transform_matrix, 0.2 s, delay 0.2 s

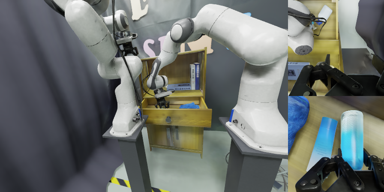R 315 133 -105, -30 -23 -93, -46 89 -7, 44. L 342 381 371, 15 0 -99, 0 100 0, 88. Camera -524 -5 348, 89 33 -30, 30 -94 -14
right matrix: -0.837 -0.457 -0.301 0.315 -0.402 0.887 -0.229 0.133 0.371 -0.071 -0.926 -0.105; gripper: 0.044
left matrix: -0.989 -0.003 0.145 0.342 -0.003 1.000 0.002 0.381 -0.145 0.002 -0.989 0.371; gripper: 0.088

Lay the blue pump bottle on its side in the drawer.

right matrix: -0.833 -0.456 -0.314 0.317 -0.400 0.887 -0.230 0.143 0.383 -0.066 -0.921 -0.107; gripper: 0.004
left matrix: -0.990 -0.002 0.144 0.342 -0.002 1.000 0.004 0.381 -0.144 0.003 -0.990 0.371
